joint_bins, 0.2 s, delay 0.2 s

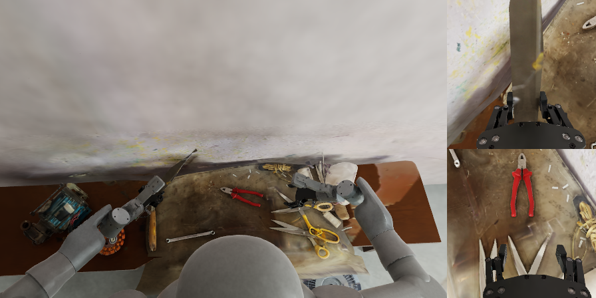R joints 20 61 -42 -84 24 8 52, 403 -256 151, 22 63 -75, 94 -34 0, 68. L joints -46 78 82 -112 -51 19 1, 427 252 199, 62 -34 -71, -68 -69 -25, 34. Camera 61 15 1352, 42 -2 -91, -4 -100 0

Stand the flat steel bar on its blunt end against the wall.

128 128 128 128 128 128 128 253 136 129 129 140 116 94 138 0
